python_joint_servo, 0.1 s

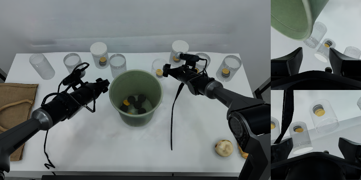R joints 10 117 -70 -12 0 34, 507 -162 155, 73 20 -65, -1 96 29, 99. L joints -25 88 -49 28 12 -76, 375 154 225, 69 -23 -69, -25 82 -52, 51. Camera 0 0 864, 49 2 -87, 2 -100 -2
right.servo_j([0.182, 2.035, -1.228, -0.204, 0.000, 0.591])
right.gripper.move(0.099)
left.servo_j([-0.440, 1.536, -0.856, 0.480, 0.204, -1.328])
left.gripper.move(0.051)

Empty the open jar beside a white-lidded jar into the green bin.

right.servo_j([0.148, 2.127, -1.159, -0.253, -0.320, 0.441])
right.gripper.move(0.100)
left.servo_j([-0.550, 1.478, -0.956, 0.288, 0.523, -1.367])
left.gripper.move(0.050)
